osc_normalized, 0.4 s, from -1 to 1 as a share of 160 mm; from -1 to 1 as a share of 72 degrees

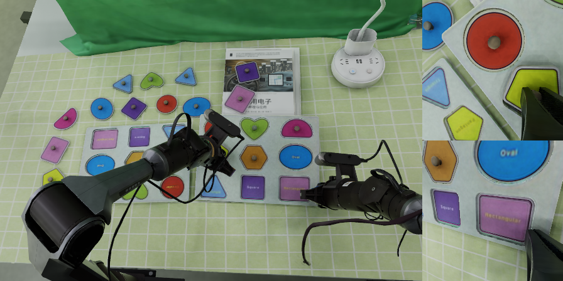R 228 -138 24, 25 40 -88, 9 -92 -39, 1. L 315 101 47, 32 -8 -95, -59 -80 -13, 12. Camera 1 -5 837, 41 13 -90, 6 -99 -12

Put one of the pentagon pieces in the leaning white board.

[0.003, 0.000, 0.000, 0.000, 0.000, 0.000, 0.96, -0.020, 0.016, 0.002, 0.000, 0.000, 0.000, 0.85]
